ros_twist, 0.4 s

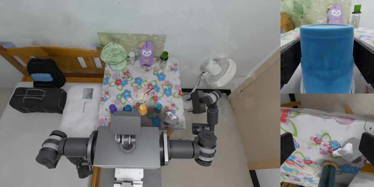R 368 -439 120, 17 25 -95, -98 -4 -19, 85. L 356 46 55, 99 -13 0, -13 -99 -1, 60. Camera -123 -43 1212, 48 -1 -88, 2 -100 2

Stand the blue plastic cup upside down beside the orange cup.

right_twist: {linear: {x: 0.000, y: 0.000, z: 0.000}, angular: {x: 0.00, y: 0.00, z: 0.00}}
right_gripper: {position: 0.086}
left_twist: {linear: {x: -0.049, y: 0.007, z: 0.039}, angular: {x: -0.01, y: 0.00, z: 0.00}}
left_gripper: {position: 0.086}
